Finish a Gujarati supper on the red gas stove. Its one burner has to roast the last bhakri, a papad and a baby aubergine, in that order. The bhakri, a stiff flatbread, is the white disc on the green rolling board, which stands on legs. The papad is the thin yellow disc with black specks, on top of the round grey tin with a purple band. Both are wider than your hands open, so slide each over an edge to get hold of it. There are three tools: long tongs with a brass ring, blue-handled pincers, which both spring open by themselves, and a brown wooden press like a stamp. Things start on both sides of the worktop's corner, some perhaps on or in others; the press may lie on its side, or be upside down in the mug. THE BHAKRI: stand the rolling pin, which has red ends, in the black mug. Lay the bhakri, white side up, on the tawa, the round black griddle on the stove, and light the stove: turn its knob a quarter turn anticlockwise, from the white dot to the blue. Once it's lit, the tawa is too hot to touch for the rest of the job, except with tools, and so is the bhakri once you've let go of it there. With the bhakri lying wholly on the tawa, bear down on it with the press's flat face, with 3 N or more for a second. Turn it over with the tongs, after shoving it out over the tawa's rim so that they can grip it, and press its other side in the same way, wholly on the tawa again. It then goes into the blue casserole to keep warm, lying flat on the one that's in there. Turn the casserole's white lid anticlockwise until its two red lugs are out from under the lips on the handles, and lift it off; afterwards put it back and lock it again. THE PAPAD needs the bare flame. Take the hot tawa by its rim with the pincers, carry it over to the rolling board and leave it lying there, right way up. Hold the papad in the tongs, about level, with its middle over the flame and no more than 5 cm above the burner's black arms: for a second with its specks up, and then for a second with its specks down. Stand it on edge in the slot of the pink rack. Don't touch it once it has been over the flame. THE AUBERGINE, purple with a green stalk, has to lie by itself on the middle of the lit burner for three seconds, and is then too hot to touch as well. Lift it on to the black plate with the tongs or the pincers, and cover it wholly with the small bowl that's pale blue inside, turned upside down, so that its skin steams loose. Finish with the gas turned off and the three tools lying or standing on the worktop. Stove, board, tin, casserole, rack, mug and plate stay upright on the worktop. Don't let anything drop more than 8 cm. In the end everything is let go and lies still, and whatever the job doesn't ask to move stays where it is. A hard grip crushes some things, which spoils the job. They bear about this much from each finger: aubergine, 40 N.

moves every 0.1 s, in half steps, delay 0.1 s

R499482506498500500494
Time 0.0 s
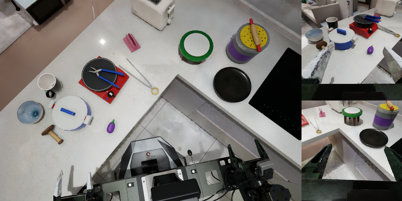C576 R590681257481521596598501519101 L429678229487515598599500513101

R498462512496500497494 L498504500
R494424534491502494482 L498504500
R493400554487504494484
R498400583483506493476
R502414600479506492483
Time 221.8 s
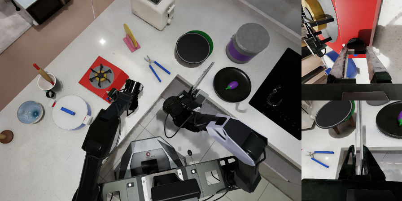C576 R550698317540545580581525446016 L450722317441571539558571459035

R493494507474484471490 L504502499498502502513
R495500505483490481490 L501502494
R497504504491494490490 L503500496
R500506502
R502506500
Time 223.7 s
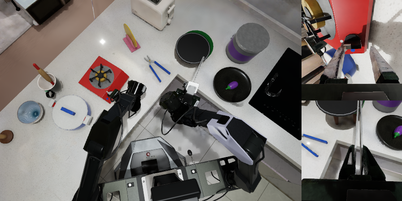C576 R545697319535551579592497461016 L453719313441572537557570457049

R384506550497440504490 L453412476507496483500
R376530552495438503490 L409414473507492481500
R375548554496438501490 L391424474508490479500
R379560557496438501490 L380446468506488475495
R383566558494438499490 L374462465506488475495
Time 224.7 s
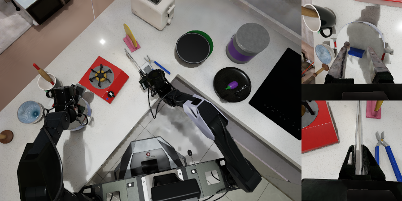C576 R487717344447555565577500563016 L407697298473587541586541470035

R491612503494496497490 L363492461506486475500
R500574498 L366508462506486477500
R498536500 L370524464506486477500
R498510500 L382554464502486476500
L388568467502488478500
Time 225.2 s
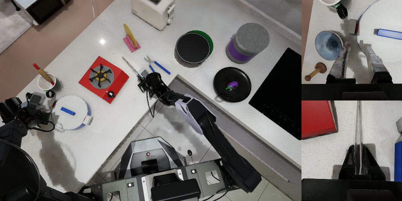C576 R487732344447558562576500565016 L380699291488589544595524477035

R498500500500500500537 L417558474503492484500
R498500500500500500537 L440542480502492490500
R498500500498500500527 L473516491
R498500500498500500507 L488500500
L496496501
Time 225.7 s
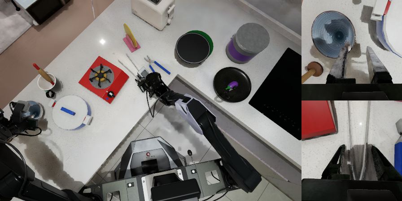C576 R486732345447558562576500565050 L365710287496590544598513483035

L498496502
hold
hold
hold
R500490498 L497512506
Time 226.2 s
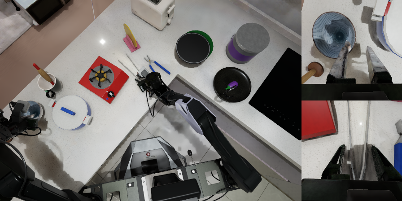C576 R486732345447558562576500565051 L365710287496590544598513483035

R501482496498500498500 L498526512
R501452496 L499546516
R500424500 L501562520
R497420506 L503558517
R495432505505500505500 L502546514
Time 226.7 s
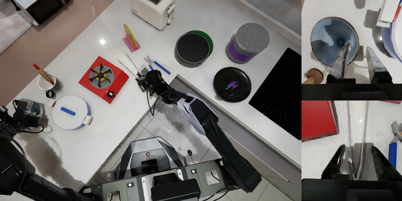C576 R488726344449561561576500565051 L364717291495589546597515483035

R496462501 L501528508
R496486497 L501518506
R499498496 L500510502498498500465
R499502496 L500506500498500500465
R499502496 L500504500498500500480
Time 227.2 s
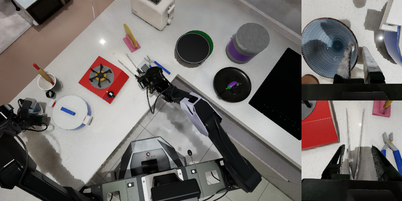C576 R487719345447558562577500564051 L364722293495589545598514483013

R499502496 L500504500500498500494
R497500495 L500504500500498500494
L500504500498500500494
L502504498
L503504496
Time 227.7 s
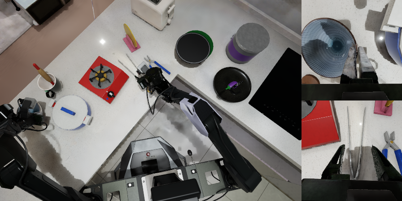C576 R487719345447559562576500565051 L364721293495589545598514483006

L502504498
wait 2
L502504498
hold
L500486500
L500472500
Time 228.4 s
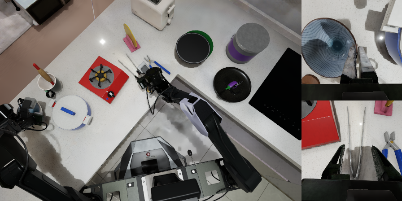C576 R487719345447559562576500565051 L364721293495589545598514483006

L506436501502498500494
L512404504506498499494
L529370519517496497494
L546354530523492494494
L564354527524492492494
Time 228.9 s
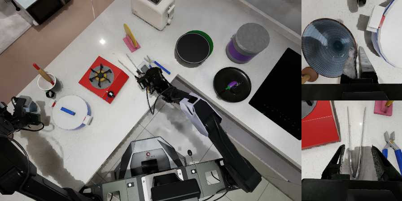C576 R487719345447559562576500565051 L370708292500590544599506487006

L571358526526492490494
L577368527525492486494
L581376526521492483494
R509496495491504505500 L591398527518496479494
R518490491482506509500 L601414527514498476494
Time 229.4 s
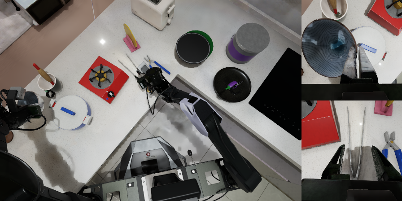C576 R487719344447559561577502564051 L389681297510582556599490497006

R535476484468512519505 L611438526509498469494
R552462480457520527505 L617452527506500464494
R568452483453524529506 L627474529503504460494
R570444483452524531500 L633488530499506455494
R568442481452524533505 L637498529498508453494
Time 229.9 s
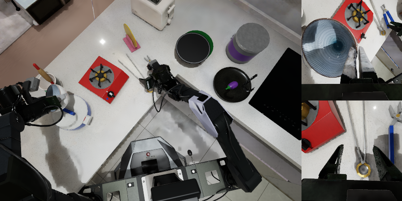C576 R495716337442567546580539546057 L417673303535574557590457501006

R568444479450524532500 L636506526496508453494
R570446479450524530500 L636508526496508451494
R570450479450524530500 L637506527496506451494
R570450479450524530500 L638506525496506451494
R570452479452524531500 L640506523498508451494
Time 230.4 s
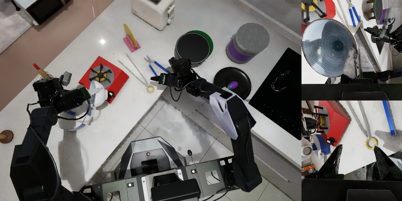C576 R508706329429566526569573502061 L451677310566556550562422506006

R570454479452524531500 L638508523498508451494
R571454477450524530500 L638508523498508451494
R571454477450524530500 L638508521498508451494
R569456477452524531500 L638506521498508449494
R566458479452524531500 L637508519498508449494
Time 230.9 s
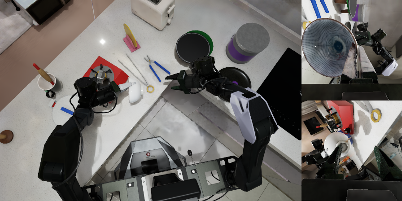C576 R523696321416553512542577453061 L484681317585524546521403512006

R566458479452524531500 L635508518498508451494
R553466484468520521500 L601504515500506464494
R540476492482514513500 L571496510504504474494
R521484497493506507500 L531478509508500487494
R512494502 L507470505511500496494
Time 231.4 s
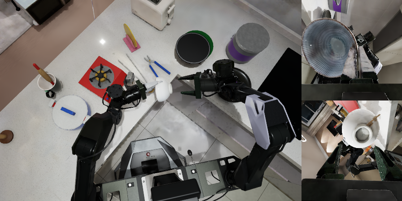C576 R533689317409540510519563425061 L510687320591500541491402520006

R506498501 L497468504509500497494
R506498501 L495468503509500497494
R506498501 L495468503509498497494
L495468503509498497494
L498474502509500497494
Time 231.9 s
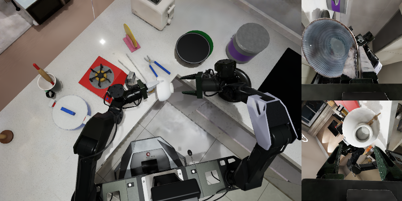C576 R534688317409539511518563425061 L510685321591498541490402518006

L498486502
L498496502
hold
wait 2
R496502501488504500500
R494504501478506500500
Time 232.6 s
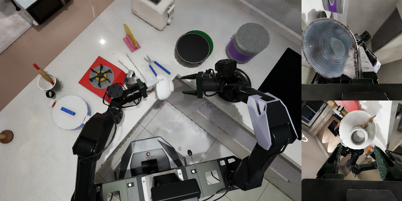C576 R534688317409539511518562424061 L510683321591496541489402515006

R488504502457512501500
R483506505441518500500
R481510505435520499500
R479512505435518499500
R465520502448514497500
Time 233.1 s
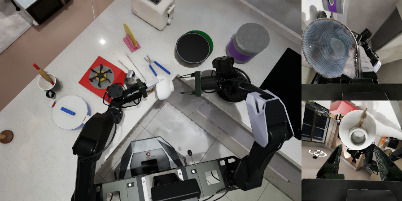C576 R532689318410543505502516401061 L510683321591496541489402515006

R451528504462510498500
R441532498480502501500
R439534498
R454528498
R466520494
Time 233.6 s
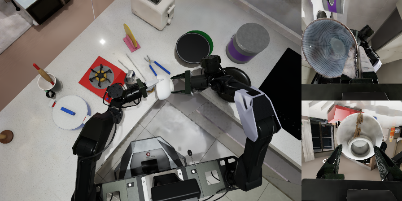C576 R523693319410543503497499400061 L510683322591496542489402515006

R481514495498498498464 L505500497
R487510496500498498464 L509498495
R488508496498498500475 L511498494
R489508494498498500475 L509496493
R489508494498498500475 L509496493
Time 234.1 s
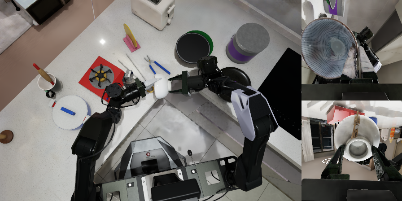C576 R521694319410544503497499400051 L508684322590497543489402515006

R489508494 L509496493
R489506494 L509496495
R488504496 L509496495
R490504496 L509494495
R491504494 L509494495
R489504494 L509494493
R490504496 L507494493
R490502496 L507494495
R489502494 L507494495
R491504494 L507494495
R491504494 L507494495
R488502496 L507494495
R488502496 L507494495
R490502496 L507494495500502498528
R491504494 L507494495500502498528
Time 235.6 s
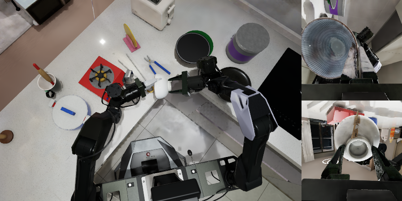C576 R521695319410544502497498400051 L509684322590497543489402516010

R494502497 L500500500500500500520
R500496502 L484508510
R500494502 L486508510
R502496502 L489508508
R502496500 L491508507
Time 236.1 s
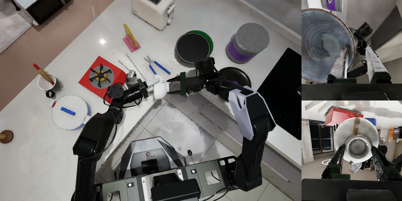C576 R519696318410544501497498400050 L511682320591495540488402515034

L482506499
L473506493
L450506482
L438510471
R522498504504498490490 L443512476
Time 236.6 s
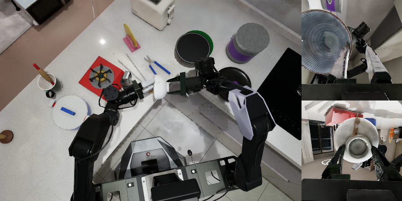C576 R519696318410544501498498400050 L505681318591495541488402514034

R541498507505496483490 L460510483
R584492518508492467490 L481510491
R619490526512490453490 L495510495
R639492531511490447490 L500508498
R641496529511490447490 L500510498
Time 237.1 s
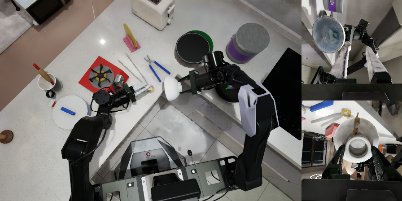C576 R537697319427568497509505401050 L498682316591495542488402514034

R639500529509490447490 L500510498
R640504525509488447490 L500508498
R640504525509488447490 L500508498
R640506523509490447490 L500506498
R638512523509490447490
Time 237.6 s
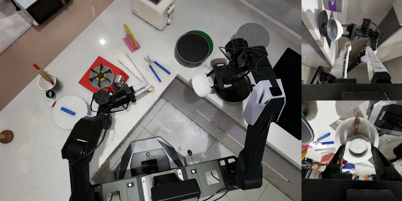C576 R571696324468595499526507404050 L498682316591495541488402514034

R636518521508488449490
R629534517508488451490
R625548517510490453490
R595538503506494464490
R565522499504498476490
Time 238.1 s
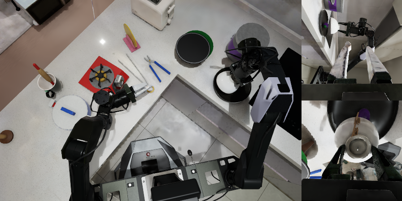C576 R602704330511599506540501408050 L498682316591495541488402515034

R532504501504498488490
R514498500
R508496499
R508496499
R508496499
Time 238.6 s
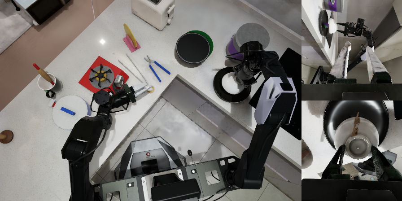C576 R607706330517598508542500409050 L498682316591495541488402515034

R508498499
R506498501
hold
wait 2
R500516498
R499534496498500502490
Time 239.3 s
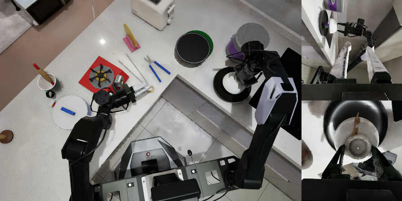C576 R608706330518598509541501409050 L498682316591495541488402515034

R499550494
R499558496
R499552496
R499544494
R496528497
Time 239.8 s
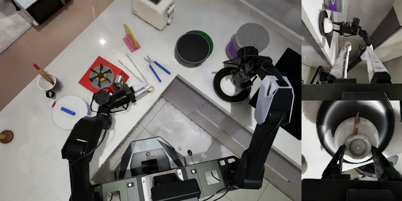C576 R608716329518598508541499409050 L498682316591495541488402515034

R496520497
R497516495
R497514495
R497512495496500501517
R497512495496500501517
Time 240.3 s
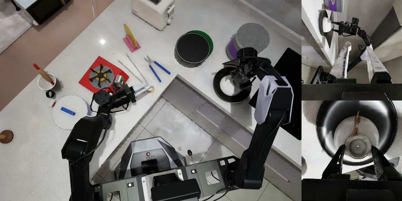C576 R609717330518598509541501409051 L498682316591495541488402515034

R497512495498500502513
R497510495
R497508495
R498504500
hold
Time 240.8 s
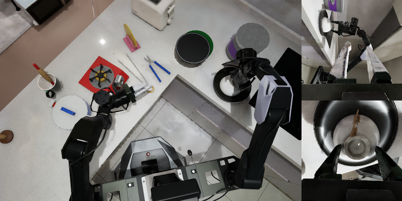C576 R608718329518598508541500409065 L498682316591495541488402515034

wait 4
R498490500
R496480497
R492454497
R488430496
R488414500
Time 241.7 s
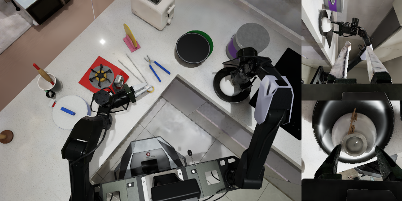C576 R608713328518598506541498409065 L498682316591495541488402515034

R486414500
R488436500
R490456500
R494478499
R496492499
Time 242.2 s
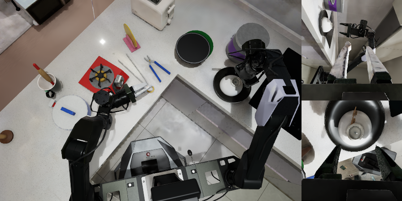C576 R606699328517598508541500409065 L498682316591495541488402515034

hold
hold
hold
hold
hold
hold
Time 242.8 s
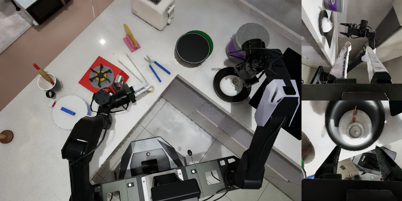C576 R605699328517598508541500409065 L498682316591495541488402515034

hold
hold
hold
hold
hold
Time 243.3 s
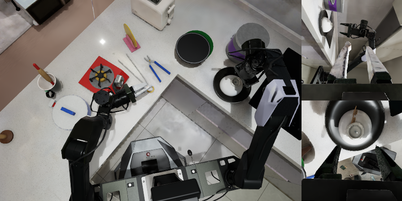C576 R605699328517598508541500409065 L498682316591495541488402515034

hold
hold
hold
hold
hold
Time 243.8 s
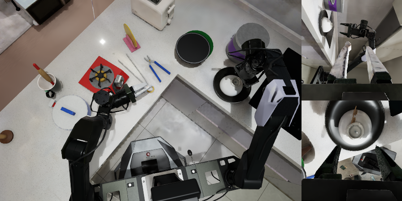C576 R605699328517598508541500409065 L498682316591495541488402515034

done
